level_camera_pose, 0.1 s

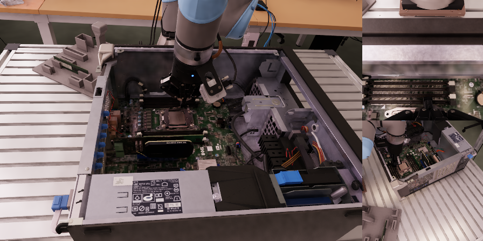R 38 436 497, -3 97 24, 99 0 10, 0. Camera 483, 5 71 70, 100 -8 0
R510609374497597524599500510000

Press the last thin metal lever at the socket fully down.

R510610374497597524599500510000
